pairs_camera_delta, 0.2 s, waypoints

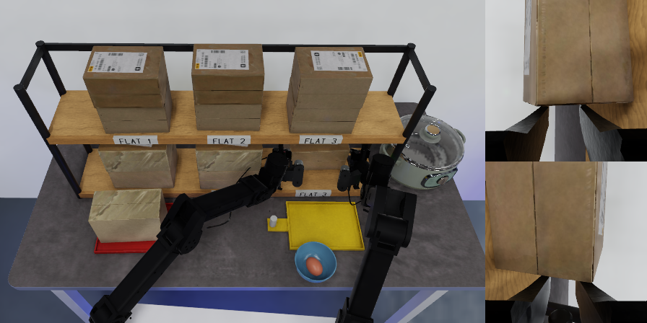R 355 -25 1272, -20 -54 82, 2 -84 -55, 25. L 144 -22 1262, 39 -48 79, 0 85 52, 30. Camera 1084, 2 -61 -79

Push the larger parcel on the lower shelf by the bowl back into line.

R: position x=-37 y=+14 z=-14 rotation rx=+0.2 ry=-7.2 rz=-5.3 grip=-1 | L: position x=+25 y=+22 z=-24 rotation rx=-0.6 ry=+6.1 rz=+4.0 grip=+1
